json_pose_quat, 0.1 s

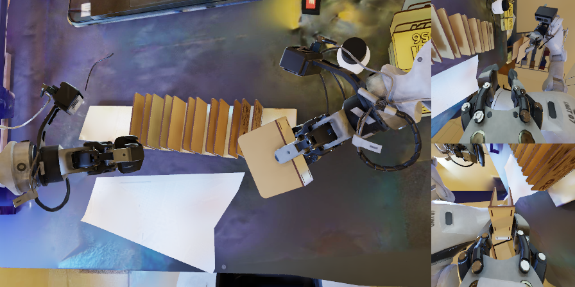R 310 -135 204, -32 86 -40, 31 -31 -90, 36. L 320 100 214, 15 -89 -43, -7 -44 90, 19. Camera 235 -201 859, 14 25 -96, -1 -97 -26
{"right": {"position": [0.310, -0.135, 0.204], "rotation": [0.543, -0.808, -0.223, 0.050], "gripper": 0.036}, "left": {"position": [0.320, 0.100, 0.214], "rotation": [0.529, 0.845, 0.008, 0.081], "gripper": 0.019}}

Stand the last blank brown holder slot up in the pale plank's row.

{"right": {"position": [0.312, -0.091, 0.219], "rotation": [0.628, -0.764, -0.136, 0.051], "gripper": 0.000}, "left": {"position": [0.308, 0.074, 0.219], "rotation": [0.619, 0.782, 0.031, 0.066], "gripper": 0.020}}
